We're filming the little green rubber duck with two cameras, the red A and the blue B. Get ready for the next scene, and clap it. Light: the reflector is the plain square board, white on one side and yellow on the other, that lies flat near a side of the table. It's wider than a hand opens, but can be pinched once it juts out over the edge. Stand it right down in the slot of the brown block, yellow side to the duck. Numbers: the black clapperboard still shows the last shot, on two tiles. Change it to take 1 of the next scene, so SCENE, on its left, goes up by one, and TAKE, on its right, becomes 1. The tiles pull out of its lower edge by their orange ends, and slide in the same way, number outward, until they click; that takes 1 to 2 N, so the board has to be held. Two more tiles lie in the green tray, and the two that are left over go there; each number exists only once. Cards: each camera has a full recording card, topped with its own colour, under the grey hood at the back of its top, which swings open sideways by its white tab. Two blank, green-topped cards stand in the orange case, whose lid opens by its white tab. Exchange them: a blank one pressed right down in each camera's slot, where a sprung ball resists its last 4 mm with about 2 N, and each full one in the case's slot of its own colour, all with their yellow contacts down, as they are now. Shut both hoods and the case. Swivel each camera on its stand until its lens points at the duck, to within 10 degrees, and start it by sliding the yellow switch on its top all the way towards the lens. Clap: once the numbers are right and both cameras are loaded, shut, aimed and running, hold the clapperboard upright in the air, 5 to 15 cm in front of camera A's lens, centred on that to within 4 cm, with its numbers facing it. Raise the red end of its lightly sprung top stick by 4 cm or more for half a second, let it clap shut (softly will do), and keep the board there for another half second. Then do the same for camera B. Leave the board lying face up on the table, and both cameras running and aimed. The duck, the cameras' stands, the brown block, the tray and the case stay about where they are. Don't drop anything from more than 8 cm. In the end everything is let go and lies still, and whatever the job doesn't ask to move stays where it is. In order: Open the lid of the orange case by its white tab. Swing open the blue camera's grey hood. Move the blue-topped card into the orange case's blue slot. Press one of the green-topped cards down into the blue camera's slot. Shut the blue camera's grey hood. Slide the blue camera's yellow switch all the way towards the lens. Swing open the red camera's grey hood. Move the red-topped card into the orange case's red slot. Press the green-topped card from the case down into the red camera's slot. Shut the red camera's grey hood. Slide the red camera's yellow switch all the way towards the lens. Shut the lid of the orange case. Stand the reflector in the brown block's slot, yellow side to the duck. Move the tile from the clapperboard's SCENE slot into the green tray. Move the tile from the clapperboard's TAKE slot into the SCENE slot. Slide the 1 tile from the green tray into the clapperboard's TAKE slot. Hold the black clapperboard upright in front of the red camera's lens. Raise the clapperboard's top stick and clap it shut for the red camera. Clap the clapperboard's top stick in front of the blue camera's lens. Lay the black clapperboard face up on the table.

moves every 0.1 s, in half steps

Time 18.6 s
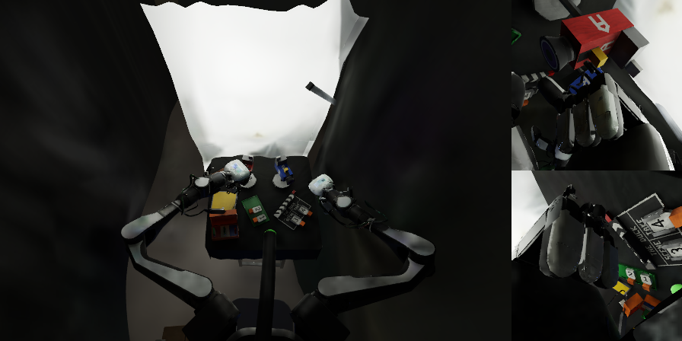C557 R571772386486599490537496407097 L484761397541587472571488569019

R517504489516496478500 L552472527500476491500
R521504489520494474500 L558468535498468487500
R521502492515494477500 L545472531501476493500
R507502492505498493500 L554472526498476492500
L562470534495468489500
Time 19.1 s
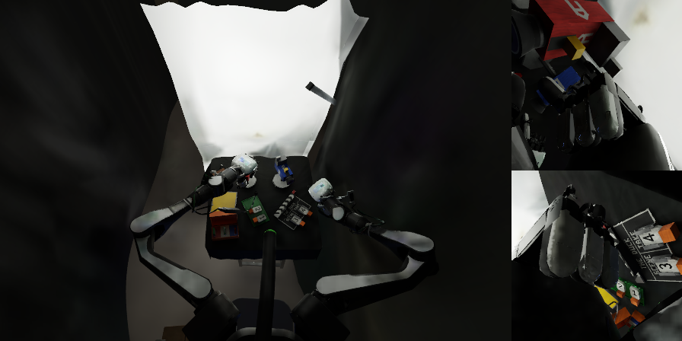C557 R574773385498600499539500408097 L492757405548586484553486584019

R504498500 L551472526496476488500
L555474524495478491500
L554472535495468494500
L559466546495458494500
L570466541493462495500
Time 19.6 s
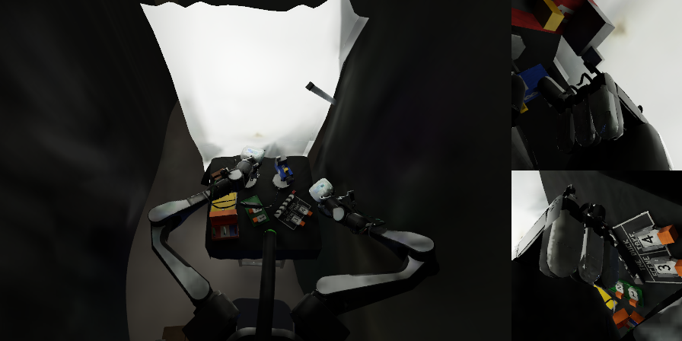C557 R574773385499600500539500408097 L503752414553585496527487595019

L569470534491462496500
L566470532491460496500
L560472530491460496500
L557474527492462497500
L541480515494478496500
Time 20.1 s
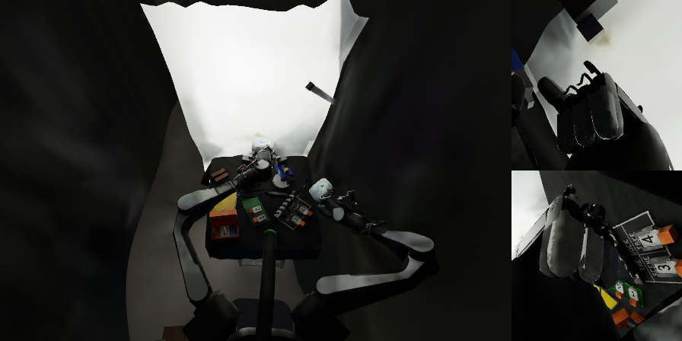C557 R574773385499600500539500408097 L513748422551586509496493600019

L538482512494478496500
L532482515494474496500
L528482515494474496500
L532480511495478496500
L529484508495478496500
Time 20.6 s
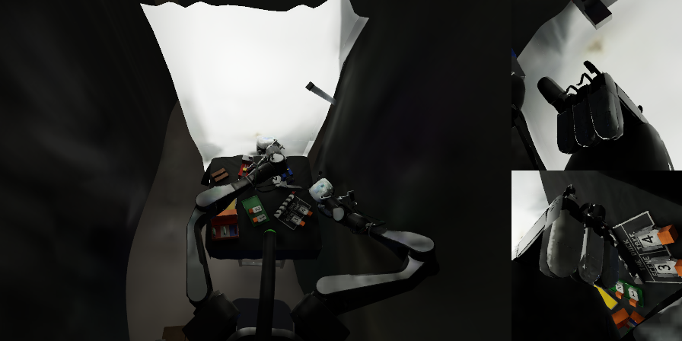C557 R574773385499600500539500408097 L517746425547587516476496597019

L524486508495476496500
L523486506496484493500
L523484506496482493500
L522484507495476496500
L522484507495474496500
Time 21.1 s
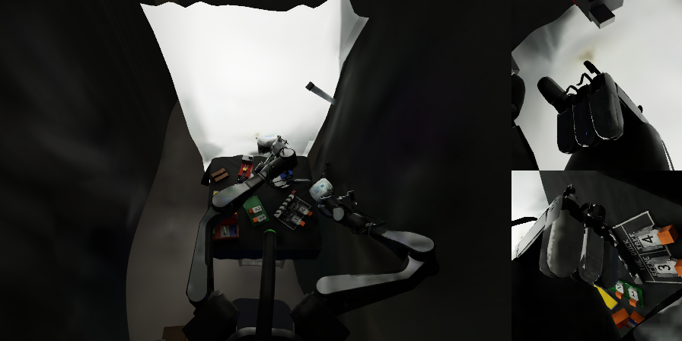C557 R574773385499600500539500408097 L519745427543587522457498590019

L524486503497486495500
L520488499499496494500
L513490500499500494500
L507490501499500494500
L505490502499500494500
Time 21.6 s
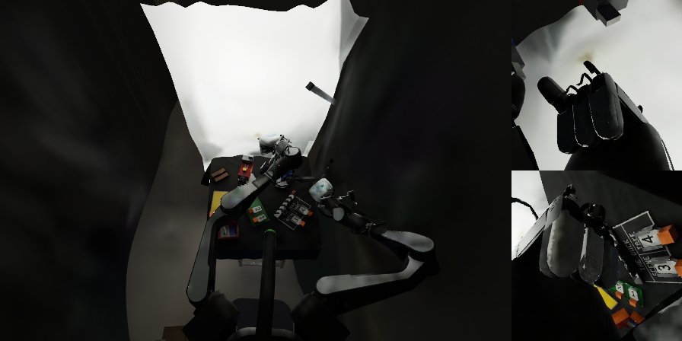C557 R574773385499600500539500408097 L521745427543587523454499589019

L505490502499500494500
L505492502
L503496501
hold
hold
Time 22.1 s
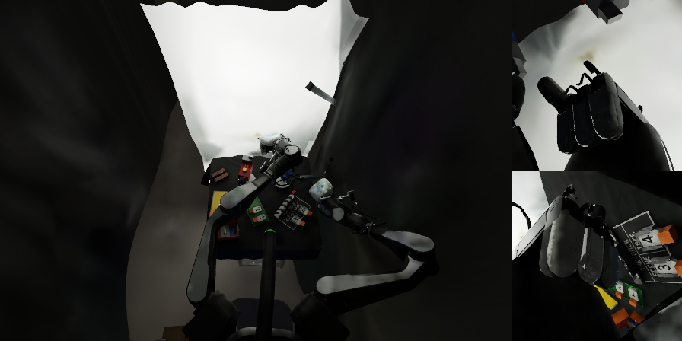C557 R574773385499600500539500408097 L522744427544587523454500589019

hold
hold
L510508502502506499505
L517518503502510499505
L517522503503510501505
L512520501501506502505
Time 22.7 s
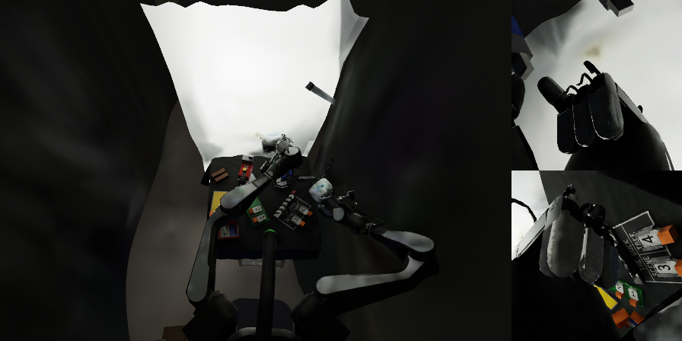C557 R574773385499600500539500408097 L524746428547586522458500591020

L504520500499504503505
L502518499500502500505
L502520499500500500505
L497522499
L497522499
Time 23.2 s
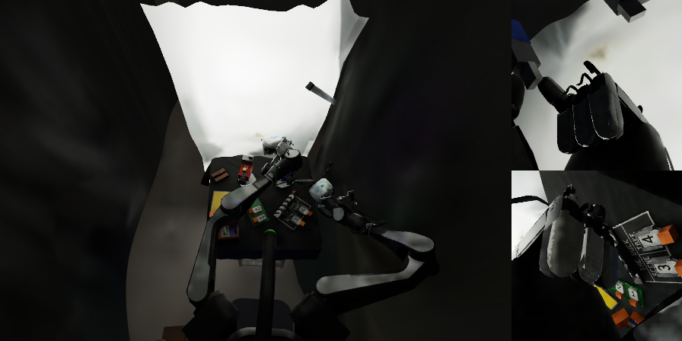C557 R574773385499600500539500408097 L525749428547586521459500591020

L499516498
L497510499
L497506499
L498504501
L500504500
L499504498
L499504498
hold
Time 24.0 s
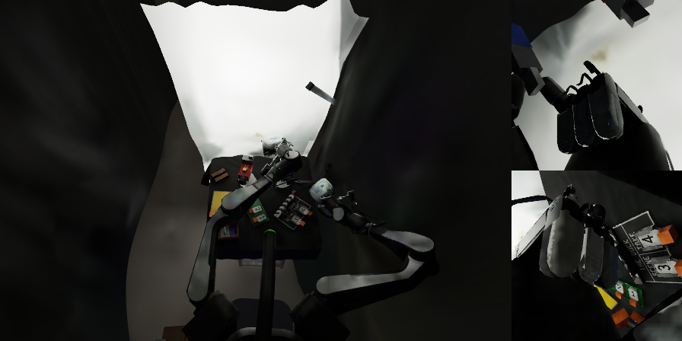C557 R574773385499600500539500408097 L525750428547586521459500591020

hold
hold
hold
L500500500500500500485
L500500500500500500485
L500500500500500500491
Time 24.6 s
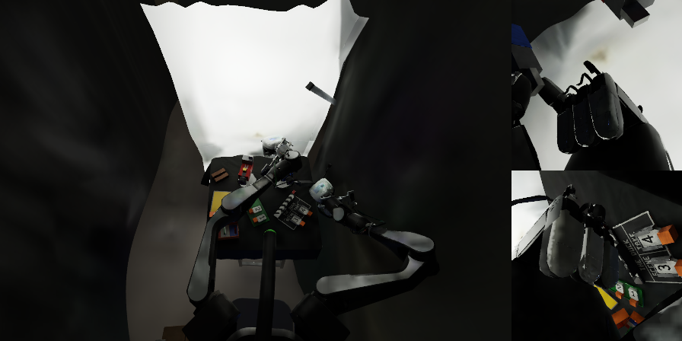C557 R574773385499600500539500408097 L525750428546586521459499591009

hold
hold
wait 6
L504502503500516500500
L505502506498534501500
L511502508500544500500
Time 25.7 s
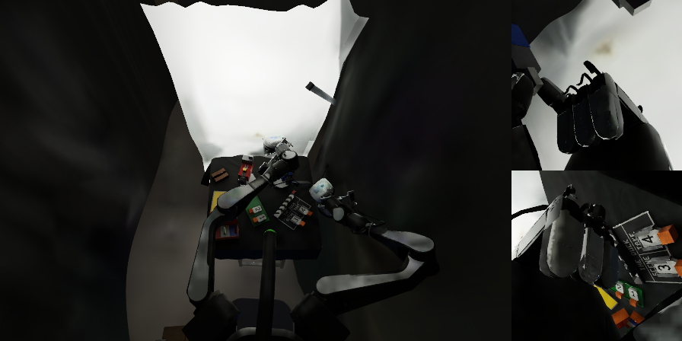C557 R574773385499600500539500408097 L525750429548587515472499596008

L511500508499544498500
L511502508499544498500
L511502508501542497500
L514502506501542497500
L514502506501544497500
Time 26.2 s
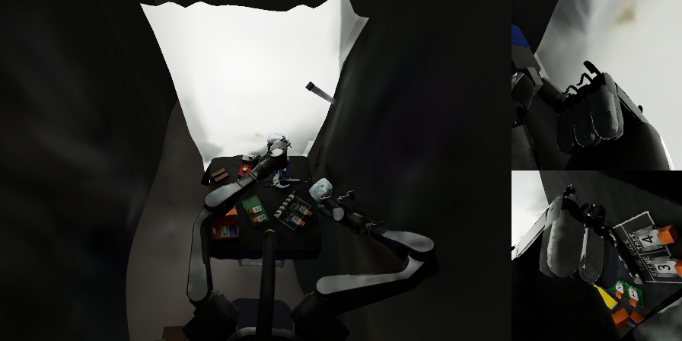C557 R574773385499600500539500408097 L528750430549587499504499600008

L523494502499536498500
L530488498499526498500
L546482493501514502500
L560480485501506502500
L573486481501504502500
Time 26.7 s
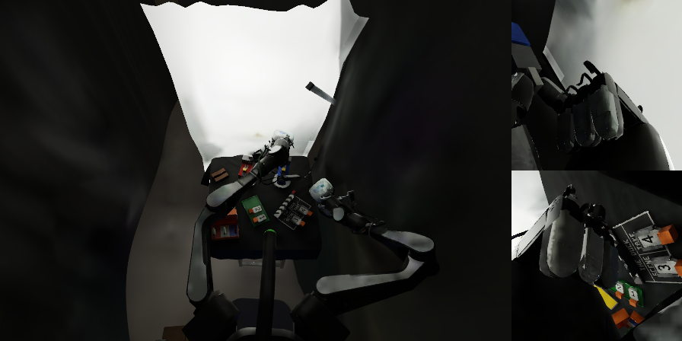C557 R574773385499600500539500408097 L531749431543590491520501598008

L583490478503506501500
L584500475503506501500
L579510474500506500500
L570512475499506498500
L554512477498506496500
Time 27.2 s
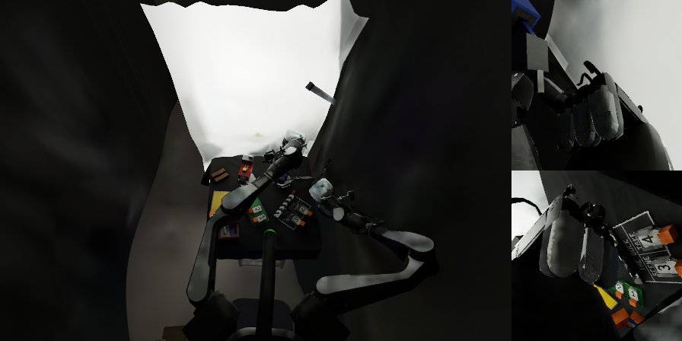C557 R574773385499600500539500408097 L544748428541591492521499598008

L542518481499506498500
L523516493
L515510499
L513510500501502502500
L513512498
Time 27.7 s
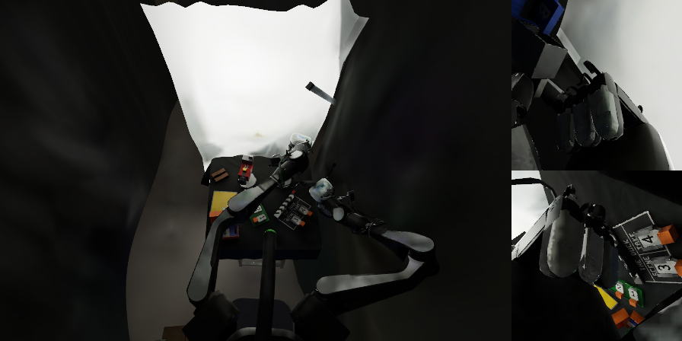C557 R574773385499600500539500408097 L549751426541591491523500597008

L516514496501502502500
L514512497
L511508499
L506504499
L504502500
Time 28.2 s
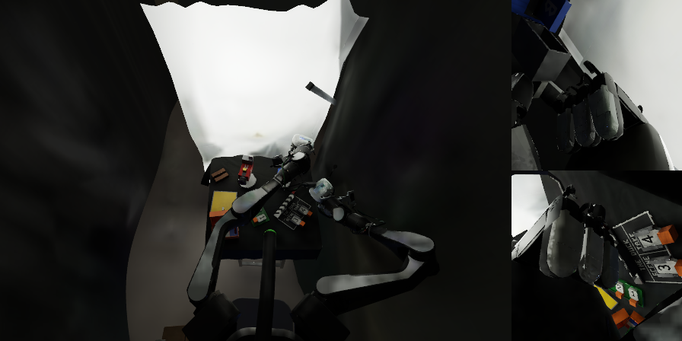C557 R574773385499600500539500408097 L551753426540591491523500597008

hold
hold
L503500501501500502519
L503500501501500502519
L502500499500500500514
L500500500500500500510
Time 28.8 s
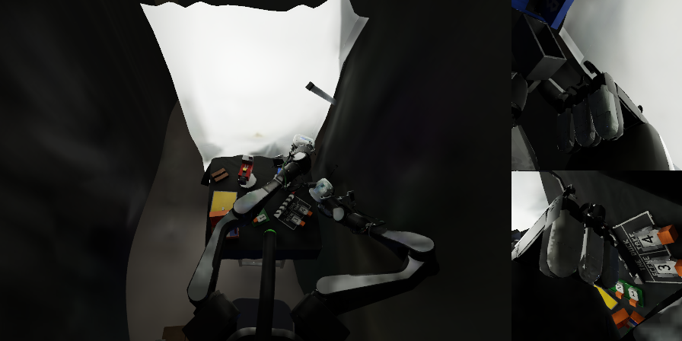C557 R574773385499600500539500408097 L552753426540591491523500597017

L496500502501500502507
L497500499501500502506
L497500499500500500505
L498500501500500500505
L496472502500498500505
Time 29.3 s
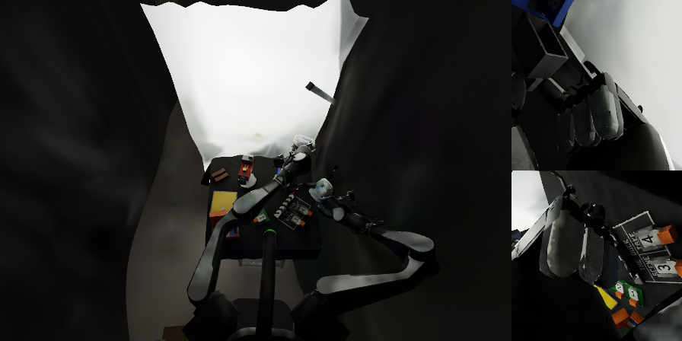C557 R574773385499600500539500408097 L552753425540591490524500597019

L498444501501500502505
L472446507505500515505
L451456518509500527505
L438490518510498533505
L446512514508498529505
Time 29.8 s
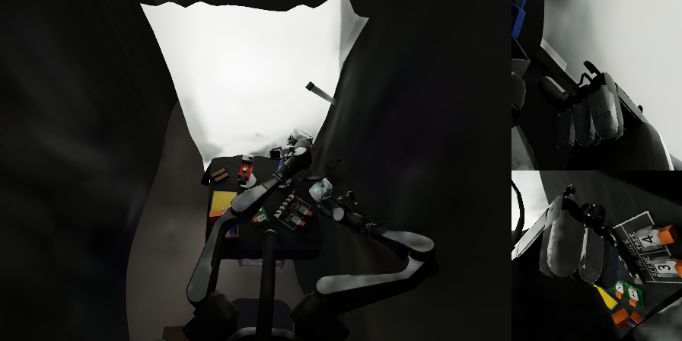C557 R574773385499600500539500408097 L543744428522597496524498597019

L454520510505498527500
L475512504503500514500
L486512503503500510500
L488514504504502512500
L488518504504500512500
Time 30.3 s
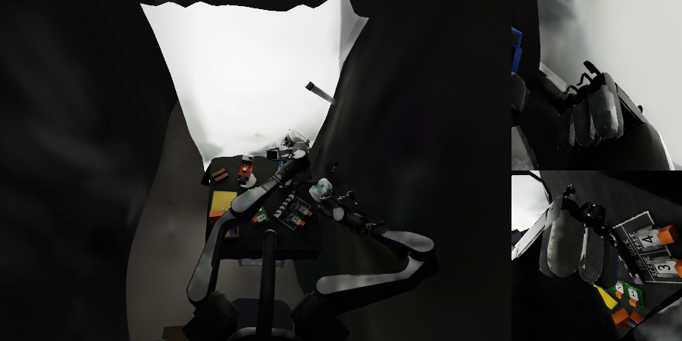C557 R574773385499600500539500408097 L537747430511599499524499597019

L491518500503500510500
L493514499503500510500
L494512501503502510500
L494512501502500508500
L494512501502500508500
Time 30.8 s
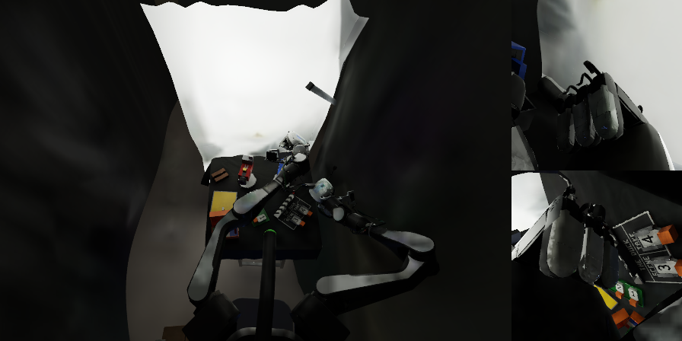C557 R574773385499600500539500408097 L534751430502600501523499597019

L498508501
hold
L504500498
L504498498
hold
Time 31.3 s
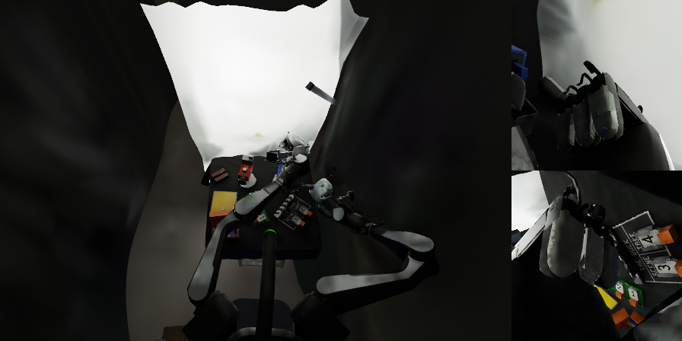C557 R574773385499600500539500408097 L534752430501600501523499597019

hold
hold
L499510498500502500496
L496518497
L494522496
L490518498
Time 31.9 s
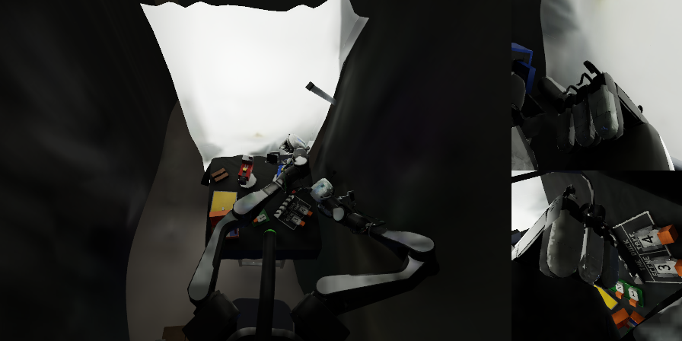C557 R574773385499600500539500408097 L534755429500600501525499597019

L491514500
L496512502
L496516502
L497520499
L497514499
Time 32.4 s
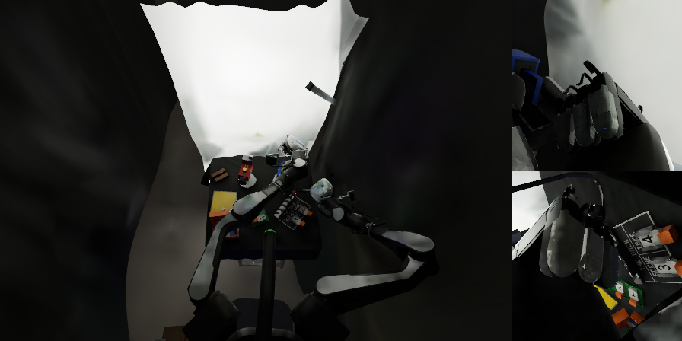C557 R574773385499600500539500408097 L533758430500600501524499597019

L500506500
hold
hold
hold
L500500500499500498483
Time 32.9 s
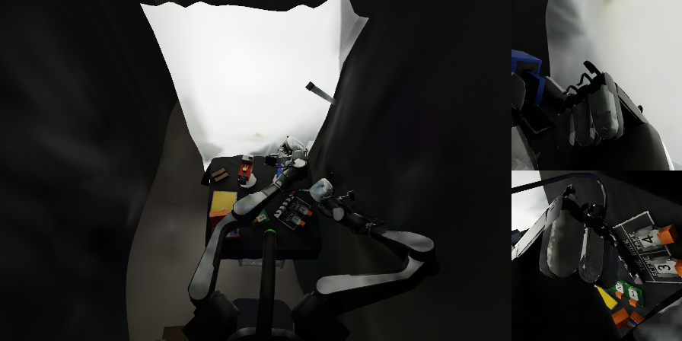C557 R574773385499600500539500408097 L533759430500600501524499597016

L500500500499500498483
L500500500500500500491
hold
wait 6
L500482500
L500464500
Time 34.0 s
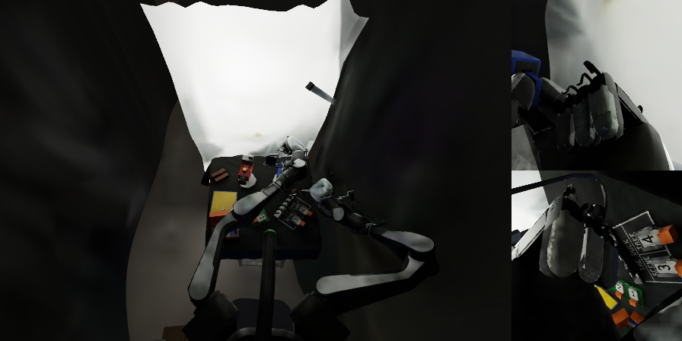C557 R574773385499600500539500408097 L533758430499600501525499597006

L497446499501508497498
L498434496502518495498
L489446492504530494498
L480460488504536495498
L464476478504538495498
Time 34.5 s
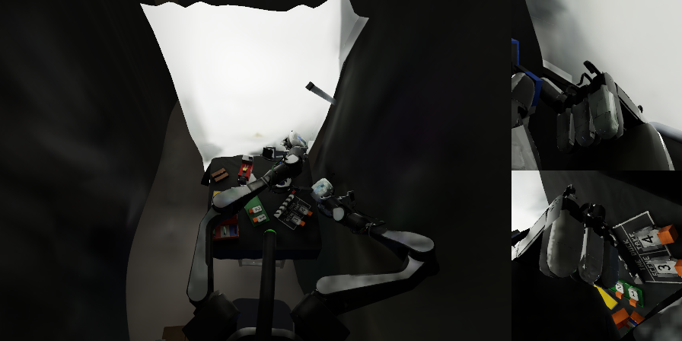C557 R574773385499600500539500408097 L533745427503600504546496589006

L455484469504538495498
L447492457505540497498
L443496450505540497498
L441498445505536497498
L440500443505534497498
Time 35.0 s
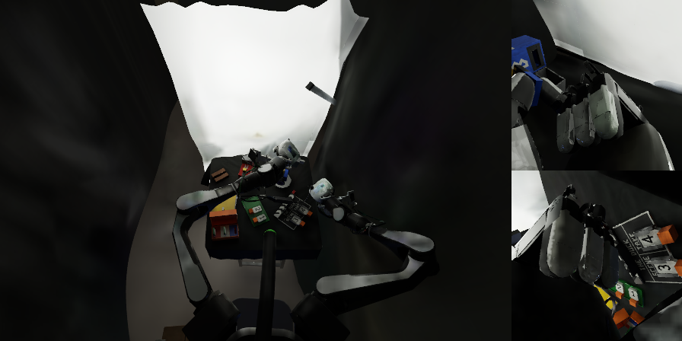C557 R574773385499600500539500408097 L523743415506600507572491569006

L451504456504524498498
L452504455503520496498
L449502448505522497498
L448500441505526497498
L443502441505522497498
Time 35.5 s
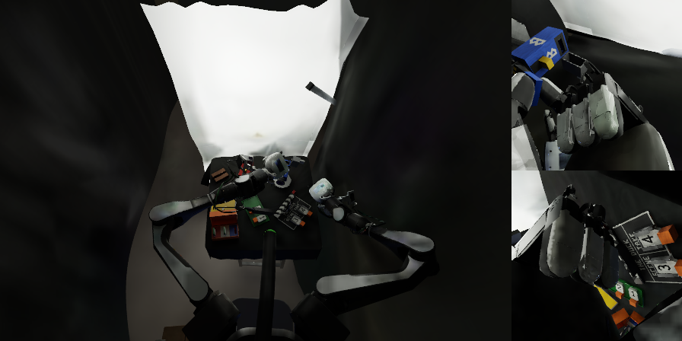C557 R574773385499600500539500408097 L513744403508599511585487551006

L442504440504518494498
L443504437506518495498
L459502460504512495498
L460506462504510498498
L458512452503512501498
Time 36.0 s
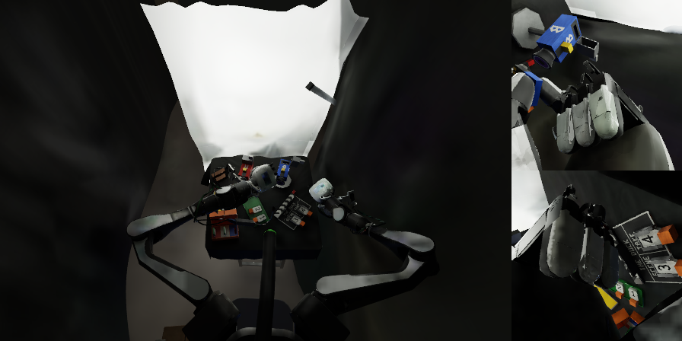C557 R574773385499600500539500408097 L503745391512598514590483539006

L450518438503514501498
L464512460500508500498
L465520466498506501498
L463532458497510504498
L455542447498512505498
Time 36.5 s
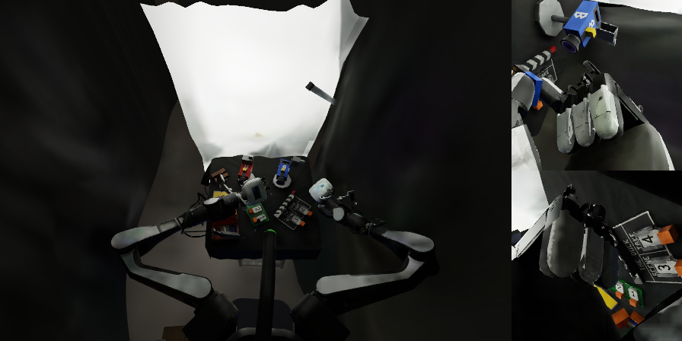C557 R574773385499600500539500408097 L495751380511599513594485531006

L468526467500508504498
L471528465495506503498
L468536463496510506498
L461548450495512507498
L471530470496506505498
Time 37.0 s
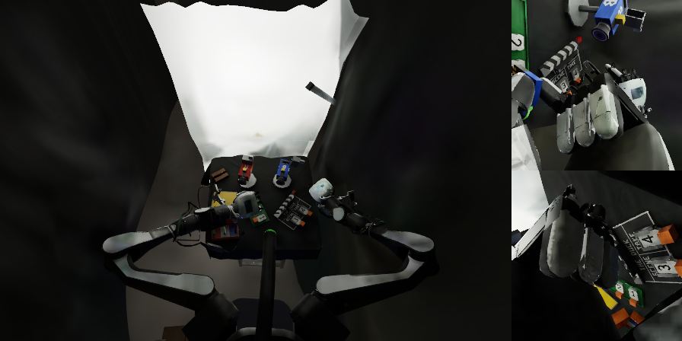C557 R574773385499600500539500408097 L487760371506599510597492523006

L474530466493504504498
L471536461496508505498
L467546452492510506498
L473530469493506504498
L480522474495506503498
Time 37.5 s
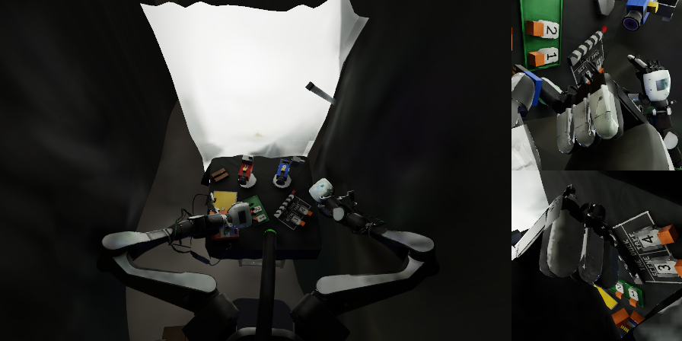C557 R574773385499600500539500408097 L481768363503600505598496518006

L481522476496506502498
L479524477495504503498
L484518481
L488512486498502501498
L489510488496502502498
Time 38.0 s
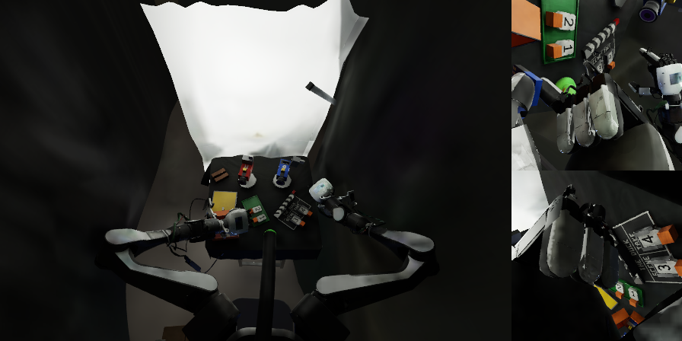C557 R574773385499600500539500408097 L478773358501600502599498515006

L491510491
L491508491498502501498
L490510489
L491508491498502501498
L494506496
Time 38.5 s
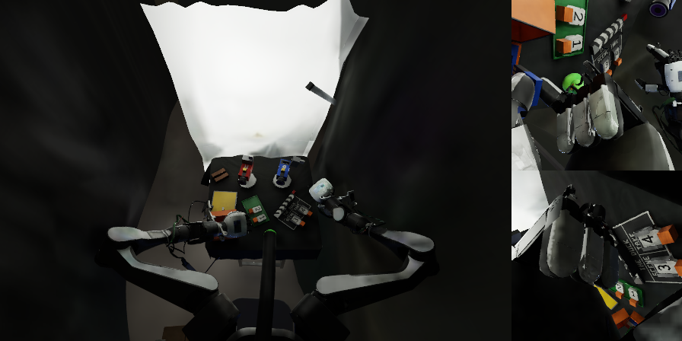C557 R574773385499600500539500408097 L476775355500600500599500513006

L496500502
hold
hold
hold
L497504504
L497508508
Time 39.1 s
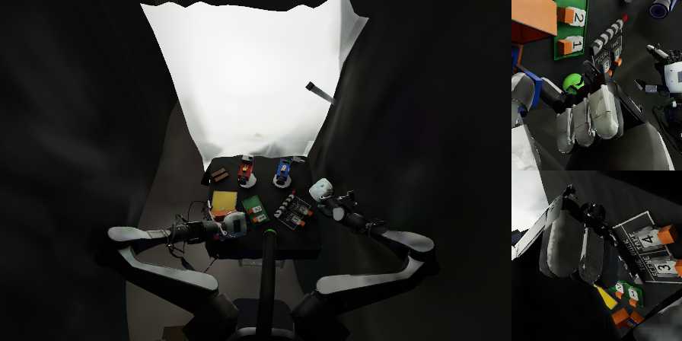C557 R574773385499600500539500408097 L476775356501600500599500513006

L496510506
L501512502
L502514499
L503518496
L503518496
